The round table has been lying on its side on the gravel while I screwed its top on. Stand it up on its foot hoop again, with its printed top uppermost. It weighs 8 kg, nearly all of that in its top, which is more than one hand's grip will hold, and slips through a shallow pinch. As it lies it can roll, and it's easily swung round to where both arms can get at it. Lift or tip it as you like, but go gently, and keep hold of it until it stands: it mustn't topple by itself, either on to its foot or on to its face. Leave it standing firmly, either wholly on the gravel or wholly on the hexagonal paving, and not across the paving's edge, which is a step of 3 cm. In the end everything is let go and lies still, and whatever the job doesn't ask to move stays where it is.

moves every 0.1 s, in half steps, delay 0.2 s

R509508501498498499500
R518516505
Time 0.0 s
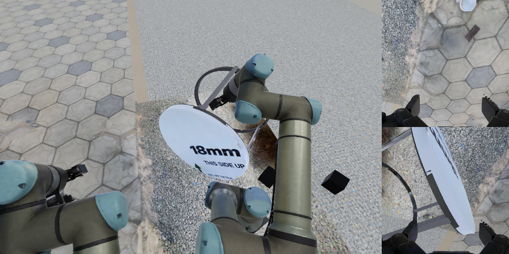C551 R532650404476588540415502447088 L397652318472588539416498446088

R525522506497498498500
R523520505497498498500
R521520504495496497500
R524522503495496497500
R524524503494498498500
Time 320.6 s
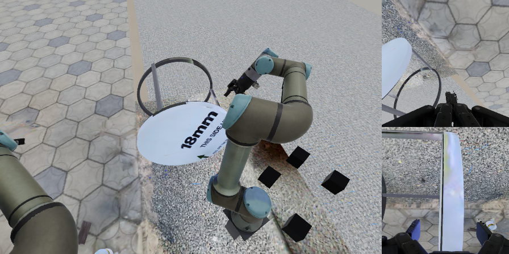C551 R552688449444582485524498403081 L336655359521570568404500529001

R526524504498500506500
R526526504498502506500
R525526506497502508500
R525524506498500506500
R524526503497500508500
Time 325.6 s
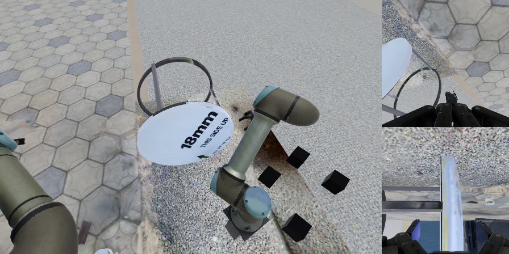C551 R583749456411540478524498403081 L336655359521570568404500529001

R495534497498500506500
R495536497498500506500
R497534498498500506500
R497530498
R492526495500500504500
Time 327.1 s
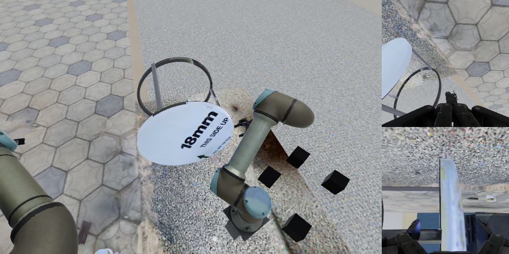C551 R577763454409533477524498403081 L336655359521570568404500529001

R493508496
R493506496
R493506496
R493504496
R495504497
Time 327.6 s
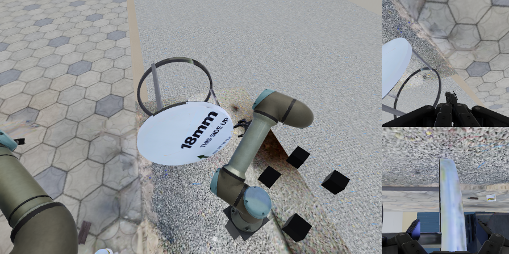C551 R576765454408533477524498403081 L336655359521570568404500529001

R495504497
R497504498
R495504497
R495502497
R495502497
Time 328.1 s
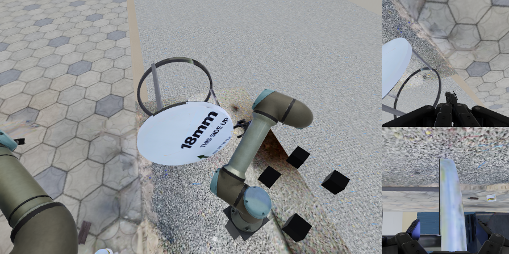C551 R574766453408532477524498403081 L336655359521570568404500529001

R494502498
R496502500
R497502498
R497502498
R497502498
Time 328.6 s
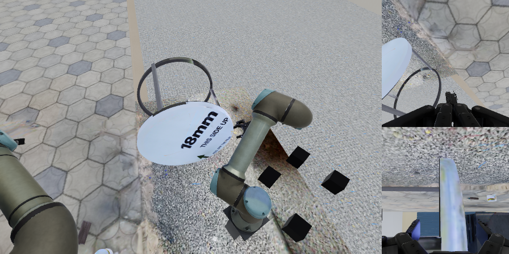C551 R573766453408532477524498403081 L336655359521570568404500529001

hold
hold
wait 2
R490504494
R480506490501500503500
R474508488
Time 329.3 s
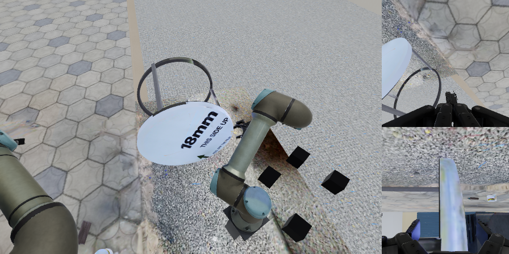C551 R573766453408532477524498403081 L336655359521570568404500529001

R476508490
R472510487
R474508488
R473508490500502500495
R474508488500502500495
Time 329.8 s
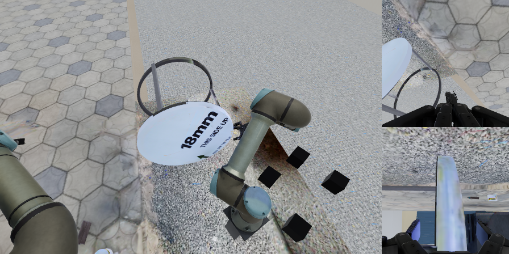C551 R566769450408531477524499403081 L336655359521570568404500529001

R474508488499500502495
R484500492499500502495
R491492499500500500495
R496488500500500500495
R497488501
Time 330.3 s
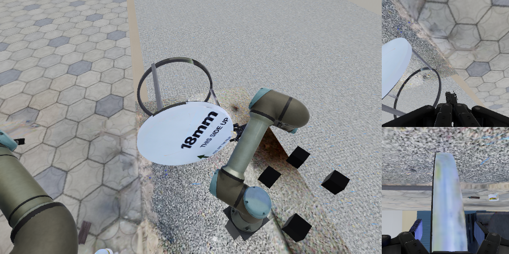C551 R562769448408531477523498403071 L336655359521570568404500529001

R497492498
R498494499
R498496499
R498496499
R496496500
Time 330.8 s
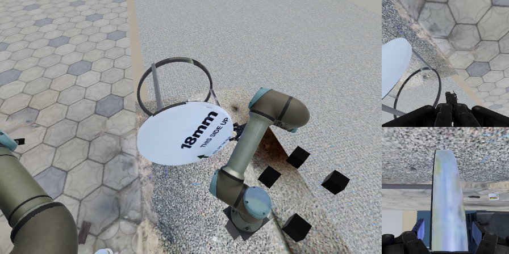C551 R562767448408531477523498403071 L336655359521570568404500529001

R494494498501500498500
R494494498
R492492497
R491492499
R489488498501500498500
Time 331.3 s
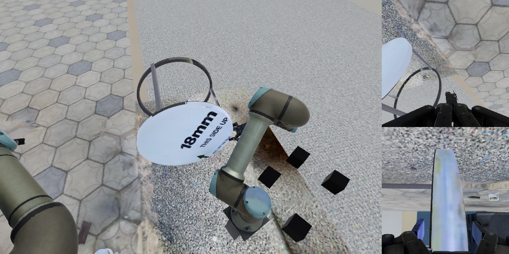C551 R561766448408532477523499403071 L336655359521570568404500529001

R488488497
R488486497500500496500
R485486498
R483484497
R483482497501500498500
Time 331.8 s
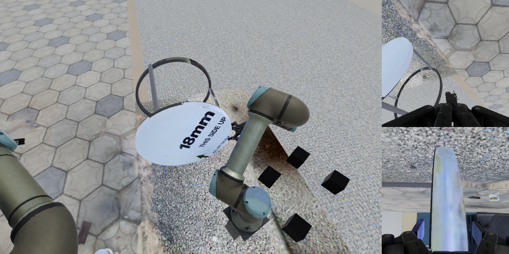C551 R558763447409534477523499403071 L336655359521570568404500529001

R483480497
R481480497500500496500
R479478496
R477478495500500496500
R477478495
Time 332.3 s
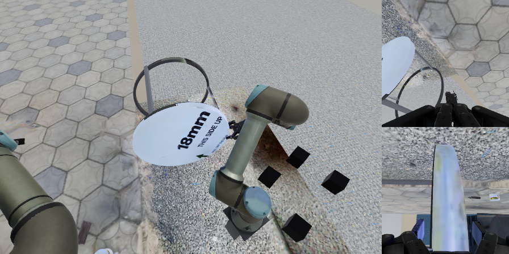C551 R554759446409536478523498403071 L336655359521570568404500529001

R477480495502500497500
R477480495
R477478495500500496500
R475478494500500496500
R475478494
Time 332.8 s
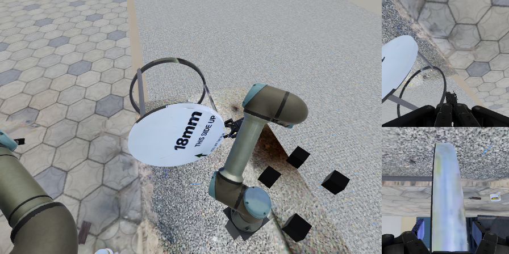C551 R549754445410538478523499403071 L336655359521570568404500529001

R474478496502500497500
R476478497
R475478494500500496500
R475478494
R474480493500500496500
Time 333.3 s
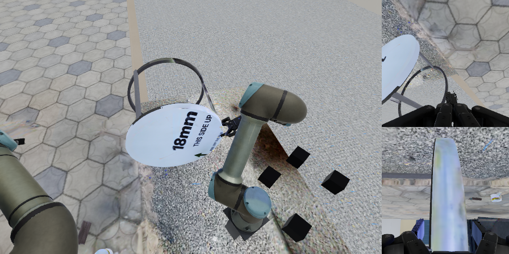C551 R543749444412541478523499403071 L336655359521570568404500529001

R474480496
R473480495502500497500
R474478496502500497500
R474478493
R474478493500500496500
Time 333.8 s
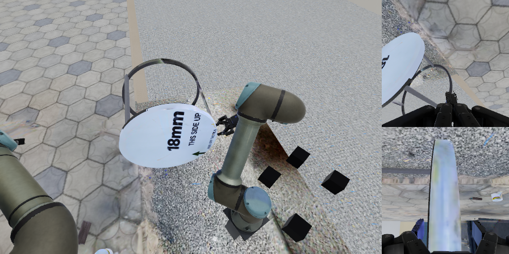C551 R537744442413544479523499403071 L336655359521570568404500529001

R473480495
R473480495500500496500
R473480495
R474480493500500496500
R473480495
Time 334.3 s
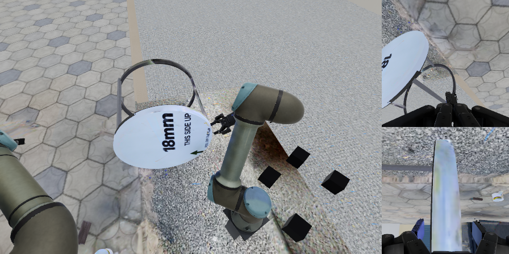C551 R531739441414547479523499403071 L336655359521570568404500529001

R471480494500500496500
R471480494
R471480494502500497500
R500500500500500500500
hold
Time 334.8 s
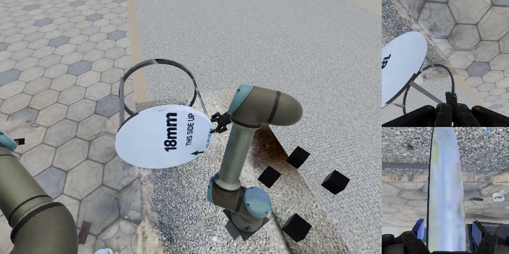C551 R527736440415548479523498403071 L336655359521570568404500529001

R514510504
hold
hold
hold
hold
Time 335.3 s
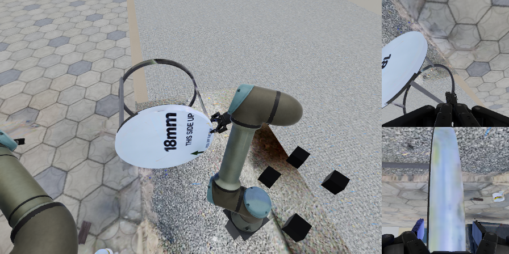C551 R527736440415549479523498403071 L336655359521570568404500529001

hold
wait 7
R504502498502500494500
R505504496504500486500
R507504493506500480500
R505502492505500482500
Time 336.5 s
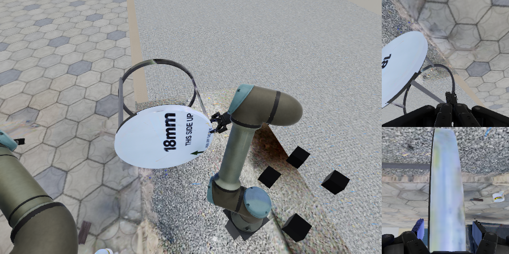C551 R527737440417552479523498403071 L336655359521570568404500529001

R505502492503500483500
R504502493503500483500
R503502495505500484500
R505500496504502486500
R503500495504502490500
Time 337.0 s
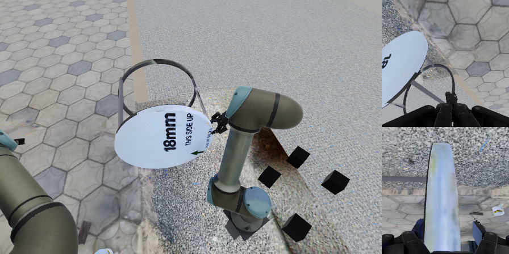C551 R528737438425563481523499403071 L336655359521570568404500529001

R503500495501500491500
R502500497
R501500498500500496500
R502500497
R502500497
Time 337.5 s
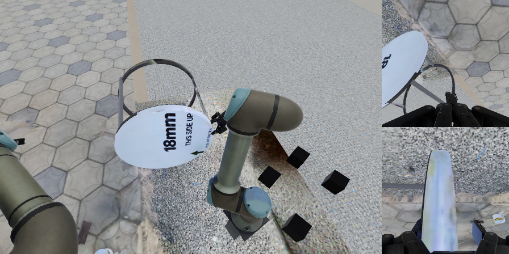C551 R529738438429568482523498403071 L336655359521570568404500529001

R503498492500502500500
R502498489
R501500487500506500500
R503500488
R503500483500508500500
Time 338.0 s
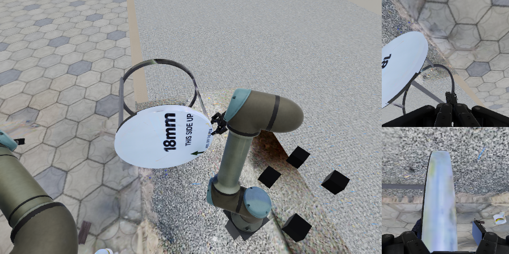C551 R529738436428568484520499402071 L336655359521570568404500529001

R503500481500506500500
R502500478500508500500
R502500478498508499500
R502500475498510499500
R503500473500510500500
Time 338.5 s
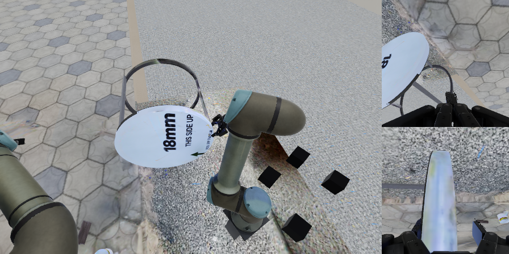C551 R529738433428568488515499401071 L336655359521570568404500529001

R502500471500510500500
R502500471500512500500
R499500471498512499500
R499500471500512500500
R498500473500510500500
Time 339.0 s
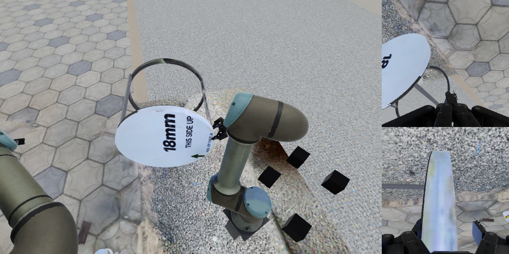C551 R530738427427568494507499400071 L336655359521570568404500529001

R499500471500510500500
R498500473500510500500
R498500470500510500500
R497500472500512500500
R497500472498512499500
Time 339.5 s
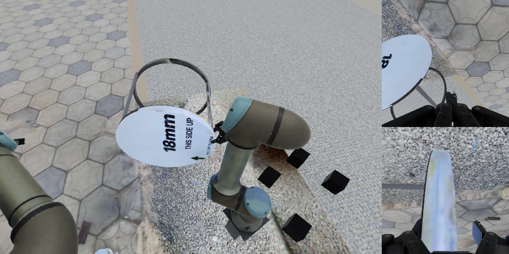C551 R529737421427568500499499400071 L336655359521570568404500529001

R497500472500512500500
R497500472500510500500
R497500472500510500500
R495500473498510499500
R494500472500510500500
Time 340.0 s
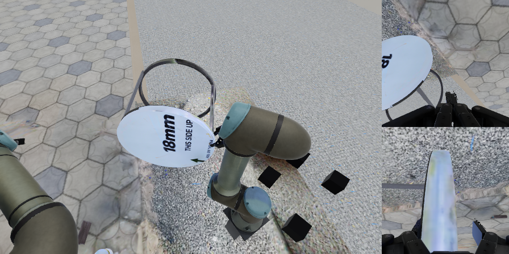C551 R529737415427568507489499401071 L336655359521570568404500529001

R494502472500510500500
R494502472500512500500
R494500472500512500500
R496500481500508500500
R495500482500506500500
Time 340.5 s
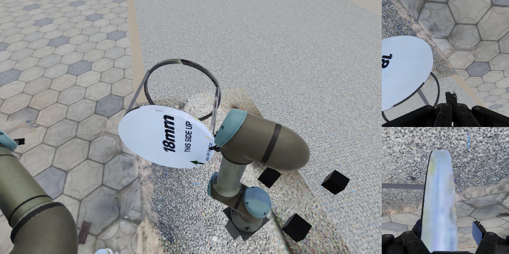C551 R527737410428568513482499402071 L336655359521570568404500529001

R495500485500506500500
R495502482500506500500
R496502483500506500500
R495502482498506499500
R493500481497508501500
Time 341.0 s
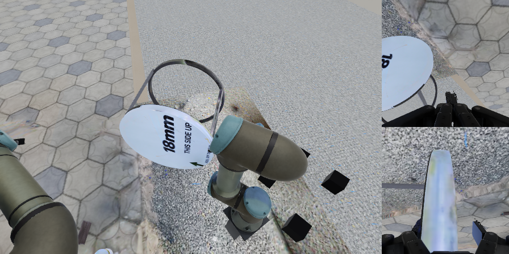C551 R527737407429568516477500403071 L336655359521570568404500529001

R496500488
R496502488500504500500
R496502488500504500500
R495502485
R496500488500504500500
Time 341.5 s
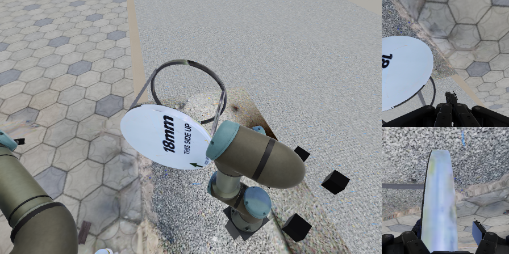C551 R526737404430568519473499404071 L336655359521570568404500529001

R496500491500504500500
R496500491
R496502491500504500500
R496502491
R498502492
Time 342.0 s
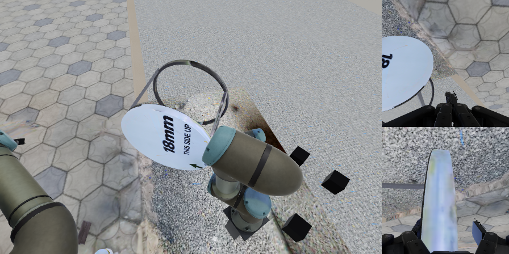C551 R525737402430568521471499404071 L336655359521570568404500529001

R497500493499502502500
R498502492
R495502492500504500500
R496502491
R495502492
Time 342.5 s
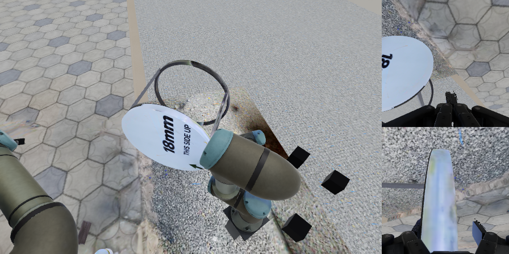C551 R525737401430568522469499405071 L336655359521570568404500529001

R497502493497502501500
R497502493
R496502491500504500500
R498502492
R497502493
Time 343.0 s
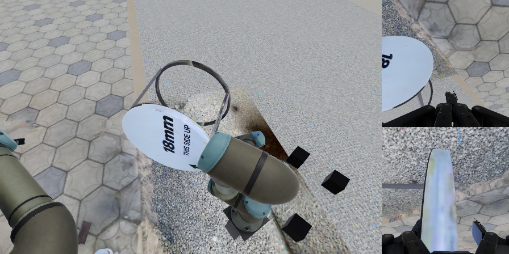C551 R524737400431568524467499406071 L336655359521570568404500529001

R498500496
R498500496
R498500496
R498502496
R498502496
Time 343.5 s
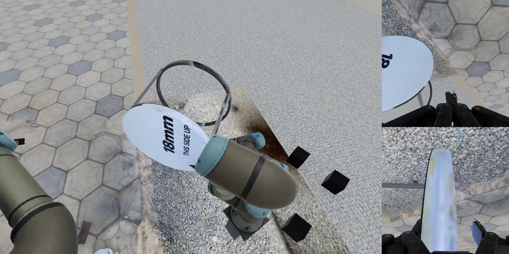C551 R524737399431568524466499406071 L336655359521570568404500529001

R499502497
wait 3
R502500501
R504498505
R506498509
R506496509
R507498507
R507496507
R506498506
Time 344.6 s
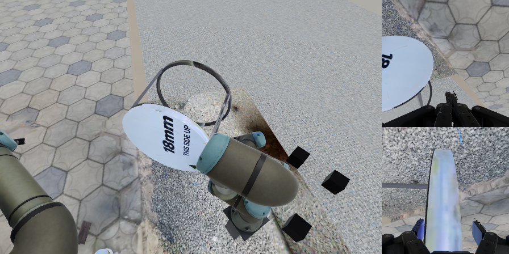C551 R525737401431568524466499406071 L336655359521570568404500529001

R504498505
R502500504
R502498504
hold
hold
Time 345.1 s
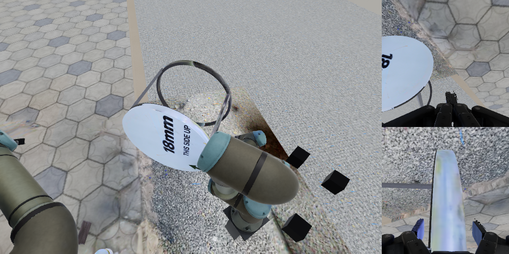C551 R526736402431568524466499406071 L336655359521570568404500529001

R499498502
R496498502
R496496502
R494496501
R493494503
R491494504
